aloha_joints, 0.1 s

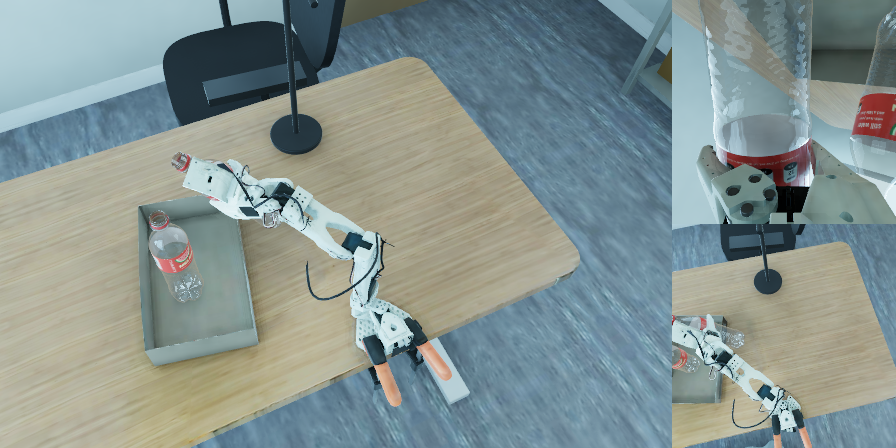R joints -38 1 -25 56 -67, 254 185 210, 68 50 -53, -71 63 -31, 66. Camera -386 282 1008, 51 -25 -82, -45 -89 0
[-0.661, 0.026, -0.437, 0.976, -1.171, 0.58]

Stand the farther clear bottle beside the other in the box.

[-0.714, 0.096, -0.478, 0.799, -1.261, 0.23]
